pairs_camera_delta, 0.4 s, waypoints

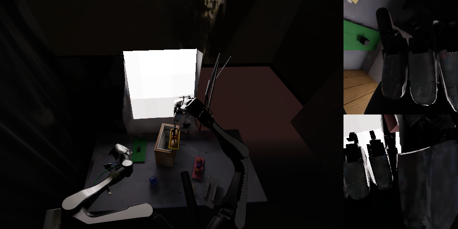R 20 26 926, -50 68 54, -2 61 -79, 20, tips 18 92 72, 18 46 77, 19 75 9, 38 72 0, 53 70 -9. L -362 303 1023, -30 68 67, -20 -73 65, 54, tips 27 -114 71, 28 -34 75, 21 -77 4, 37 -74 -6, 52 -73 -17. Camera 1165, 1 -67 -74

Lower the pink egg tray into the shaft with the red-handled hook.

R: position x=-48 y=-26 z=+32 rotation rx=-0.1 ry=+4.0 rz=+4.5 grip=-20 thumb thumb_x=+0 thumb_y=+1 thumb_z=+0 index index_x=+0 index_y=+0 index_z=+0 | L: position x=+0 y=+0 z=+0 rotation rx=+0.0 ry=-0.1 rz=+0.0 grip=+6 thumb thumb_x=+0 thumb_y=+1 thumb_z=+0 index index_x=+0 index_y=-1 index_z=+0
